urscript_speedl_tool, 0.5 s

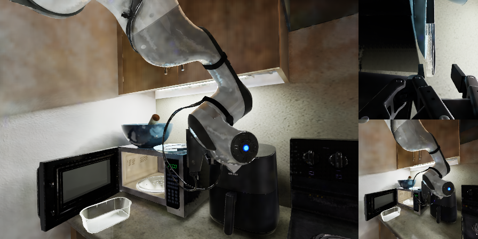R 103 107 717, -12 12 99, -2 -99 12, 42. Camera 425, 0 0 100, 100 2 0

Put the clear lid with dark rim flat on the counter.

speedl(in_tool([0.000, 0.000, 0.000, 0.00, 0.00, 0.00]), a=5)
rq_move(135)
